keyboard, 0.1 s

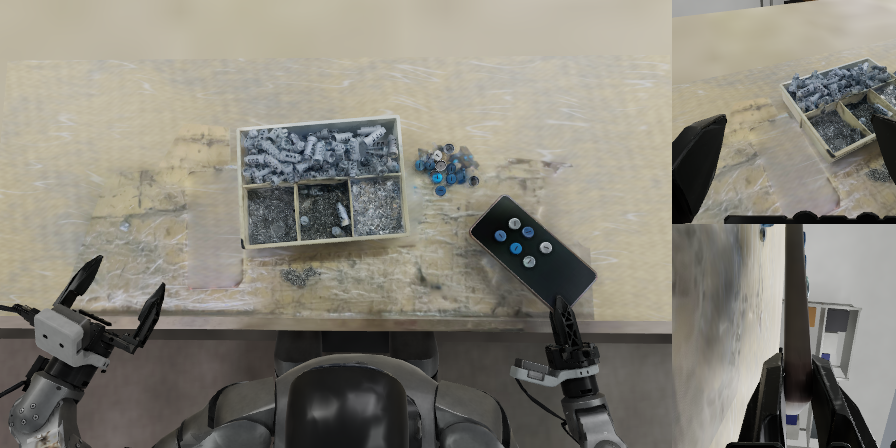R 307 802 -20, -18 6 98, -6 -100 5, 13. L -273 633 15, 37 29 88, 92 -3 -38, 82. Camera 860, -3 99 13, 100 3 0

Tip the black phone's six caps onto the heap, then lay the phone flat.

R> a2 w1 k2 l2 x13
